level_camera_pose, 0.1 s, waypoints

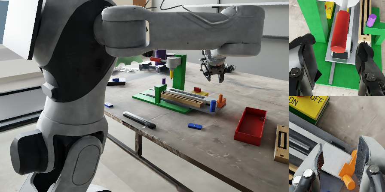R 338 292 995, 23 75 62, 97 -16 -17, 40. L 24 210 1220, 80 35 -48, -52 0 -86, 45. Camera 445, 0 36 93, 100 0 0
R585573499523575562597484483040 L506552555580535452448500414045

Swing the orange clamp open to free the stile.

R587574487534575556588495453040 L506552555580535452449500414045
